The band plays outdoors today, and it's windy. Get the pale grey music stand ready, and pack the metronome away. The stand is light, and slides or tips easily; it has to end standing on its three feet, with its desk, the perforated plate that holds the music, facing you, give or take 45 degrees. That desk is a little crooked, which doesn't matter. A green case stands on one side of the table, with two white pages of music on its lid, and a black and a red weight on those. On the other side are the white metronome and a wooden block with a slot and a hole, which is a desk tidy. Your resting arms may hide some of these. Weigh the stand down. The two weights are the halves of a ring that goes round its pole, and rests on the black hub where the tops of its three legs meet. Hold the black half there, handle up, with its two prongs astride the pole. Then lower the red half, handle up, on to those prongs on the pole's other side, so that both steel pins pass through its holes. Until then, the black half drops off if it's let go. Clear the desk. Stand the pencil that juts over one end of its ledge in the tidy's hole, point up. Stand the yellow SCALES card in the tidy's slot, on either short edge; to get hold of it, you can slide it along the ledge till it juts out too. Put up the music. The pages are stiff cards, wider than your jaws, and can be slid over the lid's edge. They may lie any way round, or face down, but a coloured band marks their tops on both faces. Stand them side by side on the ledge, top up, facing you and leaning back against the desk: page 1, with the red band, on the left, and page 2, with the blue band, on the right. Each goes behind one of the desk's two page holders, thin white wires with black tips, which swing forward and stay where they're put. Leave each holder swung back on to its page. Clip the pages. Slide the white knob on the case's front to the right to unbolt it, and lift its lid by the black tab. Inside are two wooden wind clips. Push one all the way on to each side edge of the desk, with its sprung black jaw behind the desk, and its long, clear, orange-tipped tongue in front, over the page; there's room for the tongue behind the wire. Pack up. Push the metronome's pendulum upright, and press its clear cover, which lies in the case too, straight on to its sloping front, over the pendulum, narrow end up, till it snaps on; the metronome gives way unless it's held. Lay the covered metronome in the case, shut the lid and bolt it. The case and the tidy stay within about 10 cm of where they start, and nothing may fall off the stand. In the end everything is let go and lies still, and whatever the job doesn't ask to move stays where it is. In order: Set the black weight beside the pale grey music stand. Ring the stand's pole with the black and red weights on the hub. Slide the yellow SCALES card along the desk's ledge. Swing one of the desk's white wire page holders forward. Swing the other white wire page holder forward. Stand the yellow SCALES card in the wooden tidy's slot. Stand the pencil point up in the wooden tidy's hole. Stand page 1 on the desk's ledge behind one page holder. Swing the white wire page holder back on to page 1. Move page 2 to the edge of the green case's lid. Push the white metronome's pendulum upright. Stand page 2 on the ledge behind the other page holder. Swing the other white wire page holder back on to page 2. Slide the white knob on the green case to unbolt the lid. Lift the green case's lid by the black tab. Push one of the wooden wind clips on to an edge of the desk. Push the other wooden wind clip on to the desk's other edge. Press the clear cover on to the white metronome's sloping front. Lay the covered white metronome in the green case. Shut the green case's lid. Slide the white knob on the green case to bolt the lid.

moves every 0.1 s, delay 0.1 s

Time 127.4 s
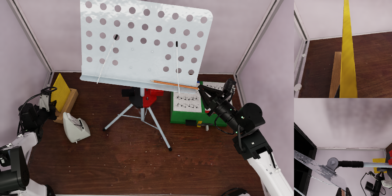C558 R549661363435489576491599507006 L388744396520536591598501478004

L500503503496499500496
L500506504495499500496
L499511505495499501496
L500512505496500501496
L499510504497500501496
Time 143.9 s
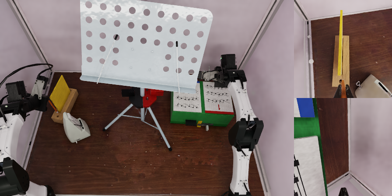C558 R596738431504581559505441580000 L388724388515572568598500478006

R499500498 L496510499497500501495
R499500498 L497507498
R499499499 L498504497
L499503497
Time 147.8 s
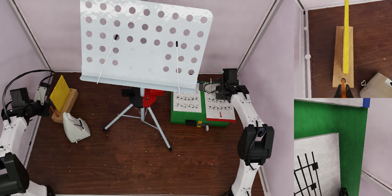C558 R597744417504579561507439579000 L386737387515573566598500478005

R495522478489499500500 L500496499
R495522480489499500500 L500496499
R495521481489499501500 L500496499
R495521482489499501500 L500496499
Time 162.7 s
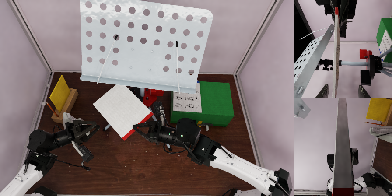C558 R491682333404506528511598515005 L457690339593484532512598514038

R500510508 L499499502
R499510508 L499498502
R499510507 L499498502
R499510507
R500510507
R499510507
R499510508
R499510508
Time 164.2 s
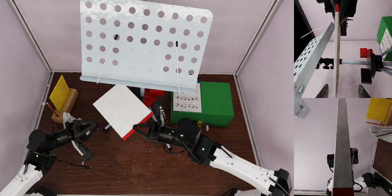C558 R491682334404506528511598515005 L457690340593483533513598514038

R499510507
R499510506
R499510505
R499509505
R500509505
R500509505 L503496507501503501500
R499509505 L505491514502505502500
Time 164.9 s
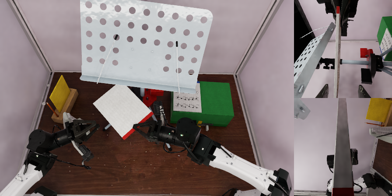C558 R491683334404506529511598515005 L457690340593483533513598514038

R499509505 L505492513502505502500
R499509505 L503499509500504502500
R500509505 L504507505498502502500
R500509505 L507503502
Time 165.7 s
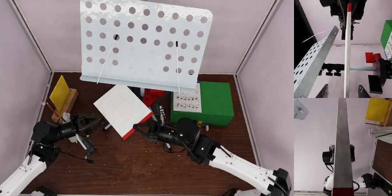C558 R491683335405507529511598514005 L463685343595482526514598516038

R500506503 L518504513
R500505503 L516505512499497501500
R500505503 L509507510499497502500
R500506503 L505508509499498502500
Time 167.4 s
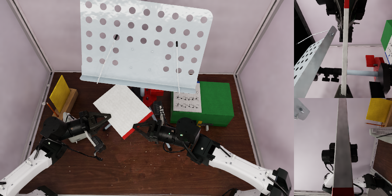C558 R491683335404506529510598515005 L470685346595483527513598515004

R500506501 L500503504
R500505501 L500503503
R500505501 L500503503
R500505501 L500502503
R500505501 L500502503
R500505501 L500502503
R499505501 L500502503
R500505501 L500502503
R500505501 L500502503
R499505501 L500502503
R499504501 L500501503
R499504501 L499501503
R499504500 L499501502
R499504500 L499501502
R499504500 L499501502
R499504500 L499501502
R499503500 L499501502
R499503500 L499501502
R499503500500500499532 L499501502
R499503500500500499532 L499501502
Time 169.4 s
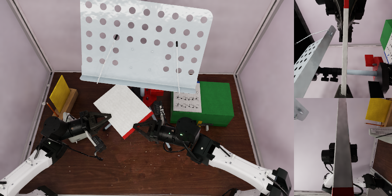C558 R491684335404506529510598514007 L470685346595484528512598515004

R499503500500500499526
L501501498
R501496499 L501501496
R501496499 L501500496500503500496
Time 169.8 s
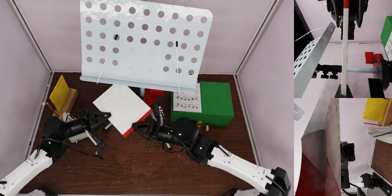C558 R491686335404508529512598513035 L470685348594484531512598515004

R501496499 L501500496
R501496499 L502501495500503500496
R501496499 L502500495500503500496
R501496499 L501500495500503500496
R501496499 L501500496
R514495496 L501500496
R526495493 L501500495501503500496
R541500500500502499500 L501500495
R550502509499503499500 L501500495501503500496
R548512530497506497500 L490495487492501497496
R542526546494507494500 L479489479484500494496
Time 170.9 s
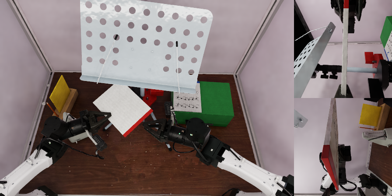C558 R505686340407508536513598512035 L470685348594484531512598515004

R537537556491508492500 L461484464470498489496
R535542559489508491500 L448483454460496485496
R534543560487508490500 L442491453449496480496
R534540560486509490500 L444501456441497477496
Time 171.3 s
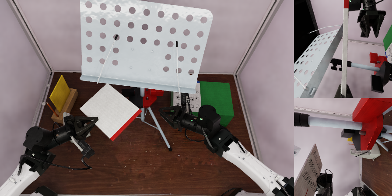C558 R517695358413517547520598501035 L457675336590478537524597500004

R533533561485511490465 L452506467436500474496
R533525562485513491465 L459504474434503471496
R531525563483518491481 L469485483437508469496
R532532564480523489500 L476464483443512468496
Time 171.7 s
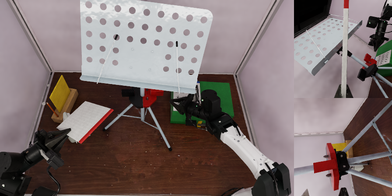C558 R529707379424534555529594481000 L439669324581476554549578461004

R532537567478532490500 L485448490452517471496
R536540569477539490500 L492443499457521475496
R539538571480544492500 L497445514462524481496
R542535572482547493500 L498445522467524486496
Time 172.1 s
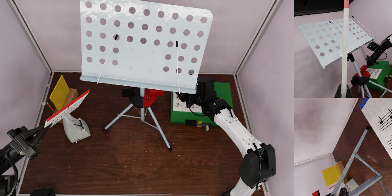C558 R537718399445553565530585456000 L431650324576476560564542435004

R543531567486545494500 L501444526474523490496
R542529561489543495500 L503443527480521493496
R539527548492537496500 L511446529482518493496
R536524539494533496500 L516450533483514492496
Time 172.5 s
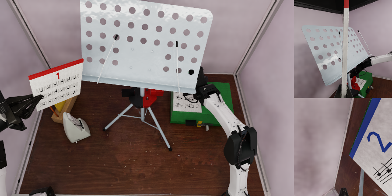C558 R546728421476564573514577437000 L429629336583479551555519419004

R532520528495527497500 L519469542477508491496
R528516522497524497500 L516488553470501491496
R524512515498519497500 L506511559466495493496
R521509512498516498500 L500524557466493496496
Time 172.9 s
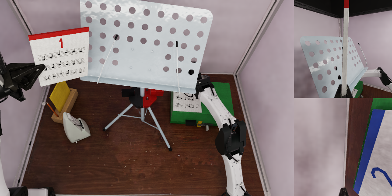C558 R553735430495567574501574433000 L435615349587480545547504412004

R516505507499511498500 L497529539473494498496
R513502504499508499500 L498524521481497500496
R511501501499506499500 L501517505489500500496
R509500501500505500500 L503507495495501501496
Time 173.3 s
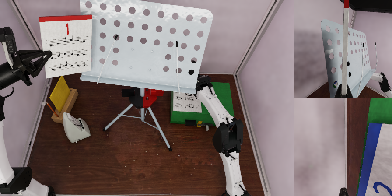C558 R555737432502568573497573432000 L434620362582490556553481417004

R508499502500504500500 L503504494
R507499502500504500500 L504503493
R507499502500504500500 L504503494
R507499502500504500500 L504502495499503501496
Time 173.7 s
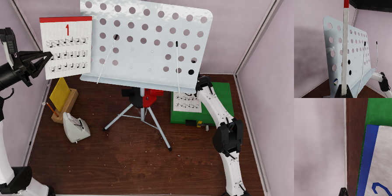C558 R556737432502568573497573432000 L433621362582491557554480418004

R507499502500504500500 L504502494500503500496
R507499502500504499500 L504502494500503500496
R507499502500504499500 L504502495500503500496
R507499502500504499500 L504498492501503501496
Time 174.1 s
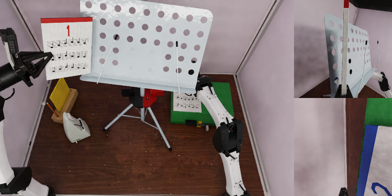C558 R556737432503569573497573432000 L433622363582492557554479419004

R506499502500503500500 L504496491502503501496
R506500502500503500500 L504496490502503501496
R506500502500503500500 L504501494500503500496
R506500502500503500500 L504503496499503500496
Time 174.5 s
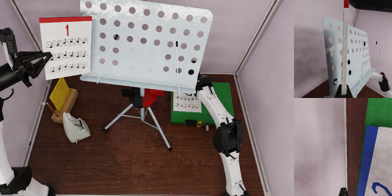C558 R556737432503568573497573432000 L433621361582491557554481418004

R506500502500503500500 L504503496499503500496
R506500502500503500500 L504500494500503500496
R505500502500503500500 L504499493501503501496
R504500502 L504499493501503501496
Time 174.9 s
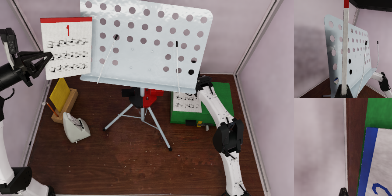C558 R556737432503568573496573432000 L433622362582491557554479419004

R502500501 L504499493501503500496
L504501494500503500496
L504502495500503500496
L504500493500503500496
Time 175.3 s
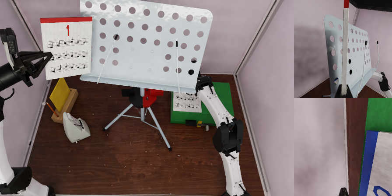C558 R557737432504568573495573432000 L433622362582491557554479419004

L504498492501503501496
L505497490502504501496
L505497490501504500496
L504500494500504500496
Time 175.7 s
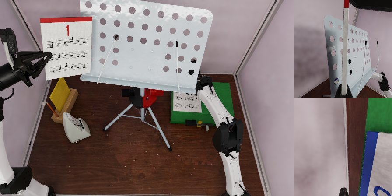C558 R557737432505568573495573432000 L433621362582491557555480419004

L504501494500503500496
L504501494500504501496
R500505500 L504501494500504501496
R500510501 L504500493500504500496
R500517501 L504501494500504500496
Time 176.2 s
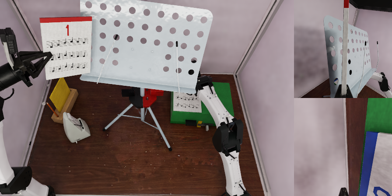C558 R557737433505568573495573432000 L433621362582491557555480419004

R500523501 L504502495500504500496
R500523501 L505501494500504501496
R499517502 L505499492501504501496
R499511502503500501500 L505498490501504501496
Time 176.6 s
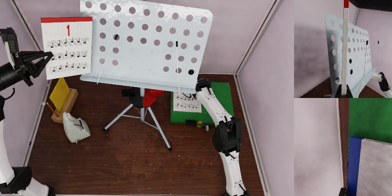C558 R558744433506570572495572431000 L433622363582491557555480419004

R499512499 L505500492500504500496
R500510496 L504502494500504500496
R500509494 L504502494500503500496
R500508492497499500500 L504501493500503501496
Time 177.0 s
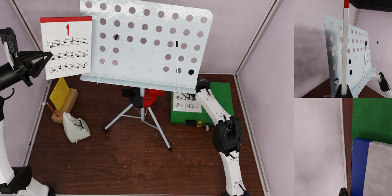C558 R557745435506566575494575434000 L433622363582491557555479419004

R500508491496498499500 L505497489501504501496
R500509488496498499500 L505496488502504500496
R500509485495498500500 L505499491501504500496
R499510479494499500500 L504502495499504500496
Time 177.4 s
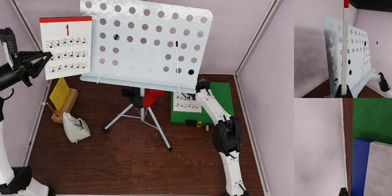C558 R557745435506565575493576435000 L433621362582491557555480419004

R499510474492498500500 L504499493501504501496
R498511467490498499500 L505498491501504501496
R497512463489498499500 L505499492501504501496
R496514457487498499500 L504501494499504500496
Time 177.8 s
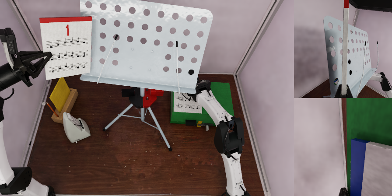C558 R558744433506565576492576435000 L433621362582491557555481418004

R496515453485498499500 L504503496499504500496
R493516451485497499500 L504504496499504500496
R492517451485497500500 L504503496499504501496
R492518453485497500500 L504501494500504501496
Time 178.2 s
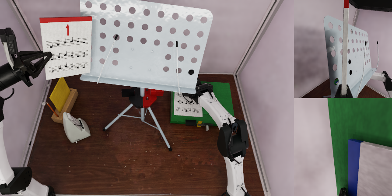C558 R559744426507569572492572432000 L433622362582491557555480419004

R492518457486497500500 L505498491501504501496
R492518464487496500500 L504501493500504500496
R492518469488496499500 L504503495499504500496
R492519473489496499500 L504503495499504500496
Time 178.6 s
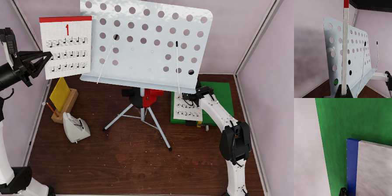C558 R559743420507571570490570429000 L433621362582491557555480419004

R492518475490496499500 L505500492500504501496
R492519475490496499500 L505499491501504501496
R492518475490496499500 L505499491501504501496
R492518475490495499500 L504501493500504500496
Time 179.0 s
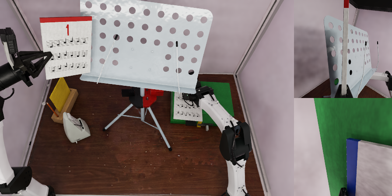C558 R559743420507571570490570429000 L433621362582491557555480419004

R492518475490495499500 L504502493499504500496
R492518475490495499500 L504502494499504500496
R492518476490496499500 L505500492500504501496
R492519476490496499500 L505499491501504501496
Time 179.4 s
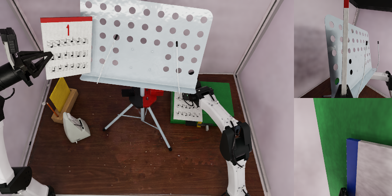C558 R559743420507572570490570429000 L433622363582491557555480419004

R492518476490496499500 L505499491501504501496
R492518476490495499500 L504501493500504500496
R492518476490495499500 L504501493500504500496
R492518476490495499500 L504501494500504500496
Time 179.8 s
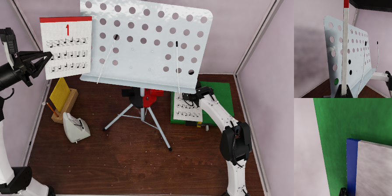C558 R559743420507572570490570429000 L433621362582491557555480419004

R492518476490495499500 L505499492500504501496
R492518476490495499500 L505498490501504501496
R493518478490496499500 L505498490501504501496
R494518483491497499500 L504502493499504500496
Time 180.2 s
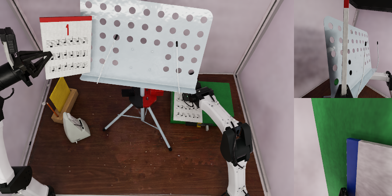C558 R558743418506572569491569428000 L433621362582491557555480419004

R497517488492498499500 L504503494499504500496
R498516490493498499500 L504503494499504500496
R499516491493498499500 L504501493500504501496
R499516491494498499500 L505498489501504501496
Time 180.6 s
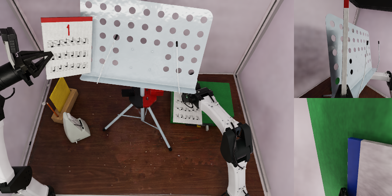C558 R557744416506574568492568427000 L433622363582492557555479419004

R499515491494498499500 L505497489502504501496
R499516491494499499500 L505499491501504500496
R499515492494499499500 L504501493500504500496
R499516492494499499500 L504501493500504500496
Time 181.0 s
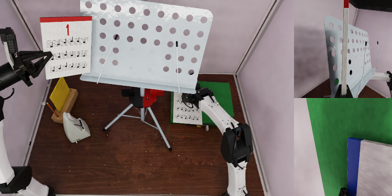C558 R557744416506574568492568427000 L433622363582491557555480419004

R499515492494498499500 L505499490501504501496
R499515492494498499500 L505498490501504501496
R499516492494498499500 L505498490501504501496
R499515492494499499500 L505498490501504500496
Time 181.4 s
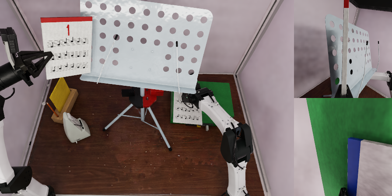C558 R557744416506574568492568427000 L433622363582491557555480419004

R499515492494499499500 L504501493500504500496
R499515492494499499500 L504502494499504500496
R499515492494498499500 L505500492500504501496
R499515492494498499500 L505498490501504501496
